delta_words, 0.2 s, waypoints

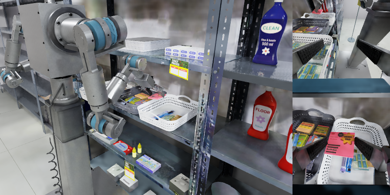R 73 427 1127, 44 69 57, 83 -7 -56, 78. L -415 439 1229, 69 45 -56, -63 0 -78, 93. Camera 551, 0 37 93, 100 -1 0

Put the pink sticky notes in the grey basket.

R left 32 down 7 away 39 tipnear 1 close 10 L down 2 near 1 tipaway 0 close 1
